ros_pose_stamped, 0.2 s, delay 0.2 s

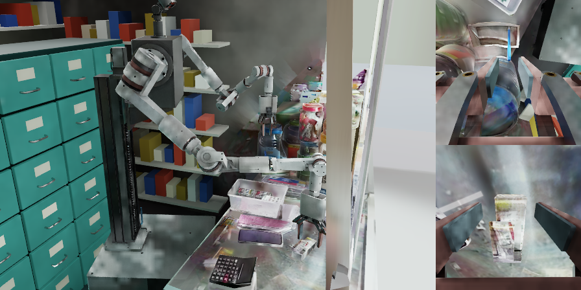R 660 -484 24, 0 0 -100, 79 -62 0, 69. L 548 181 214, 1 -1 -100, -99 -12 -1, 27. Base. Camera 388 -1648 811, -5 94 -34, 100 5 0
right_pose: {position: {x: 0.6599, y: -0.4845, z: 0.0237}, orientation: {x: -0.899, y: -0.438, z: 0.000, w: 0.001}}
right_gripper: {position: 0.0689}
left_pose: {position: {x: 0.5478, y: 0.1812, z: 0.2144}, orientation: {x: 0.748, y: -0.664, z: 0.007, w: 0.002}}
left_gripper: {position: 0.0274}
base: {forward: 0.0000, left: 0.0000, turn_left: 0.000}

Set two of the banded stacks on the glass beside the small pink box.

right_pose: {position: {x: 0.6518, y: -0.4961, z: 0.0236}, orientation: {x: -0.899, y: -0.439, z: -0.002, w: 0.001}}
right_gripper: {position: 0.0697}
left_pose: {position: {x: 0.5479, y: 0.1813, z: 0.2146}, orientation: {x: 0.748, y: -0.664, z: 0.007, w: 0.002}}
left_gripper: {position: 0.0280}
base: {forward: 0.0000, left: 0.0000, turn_left: 0.001}
